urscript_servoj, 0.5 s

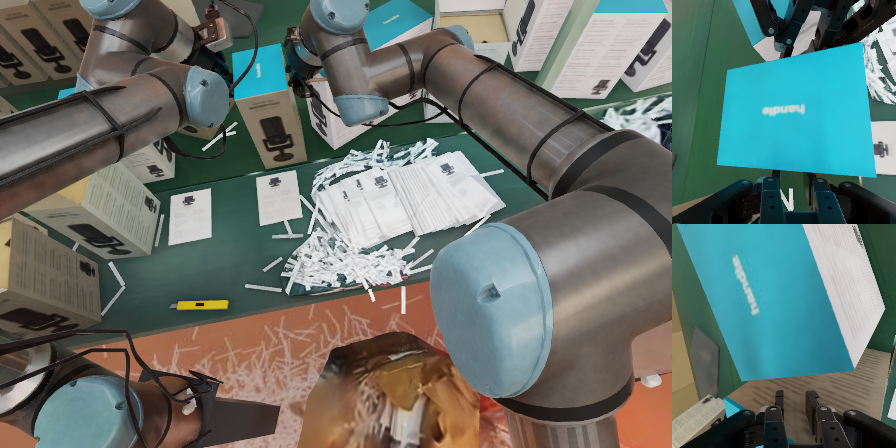R joints 122 -44 59 -143 -78 -80, 688 258 211, 41 49 -77, -77 -27 -58, 25. L joints 78 -80 106 -142 -92 -119, 645 380 214, 42 -12 -90, -87 -32 -37, 26. Camera 77 2 749, 44 16 -88, 18 -98 -9
servoj([2.1227, -0.7689, 1.0380, -2.5024, -1.3691, -1.3910]) # right
rq_move(183) # right
servoj([1.3680, -1.3960, 1.8532, -2.4828, -1.5996, -2.0815]) # left
rq_move(179) # left

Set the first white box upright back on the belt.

servoj([2.1111, -0.7773, 1.0544, -2.5130, -1.3552, -1.4027]) # right
servoj([1.3966, -1.4051, 1.8676, -2.4914, -1.6182, -2.0535]) # left
rq_move(178) # left
